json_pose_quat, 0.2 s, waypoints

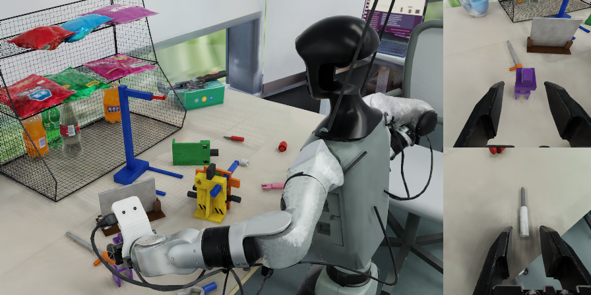R 112 -250 16, 58 -50 -65, -65 -76 1, 33. L 267 336 121, 80 -35 -50, -40 -92 1, 47. Camera -261 819 710, 48 -73 -49, -84 -55 0
{"right": {"position": [0.112, -0.250, 0.016], "rotation": [0.148, 0.851, -0.315, 0.393], "gripper": 0.033}, "left": {"position": [0.267, 0.336, 0.121], "rotation": [0.105, 0.847, -0.174, 0.491], "gripper": 0.047}}

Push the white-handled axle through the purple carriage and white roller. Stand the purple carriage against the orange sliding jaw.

{"right": {"position": [0.116, -0.252, 0.011], "rotation": [0.148, 0.850, -0.313, 0.397], "gripper": 0.032}, "left": {"position": [0.273, 0.334, 0.115], "rotation": [0.104, 0.848, -0.174, 0.490], "gripper": 0.046}}
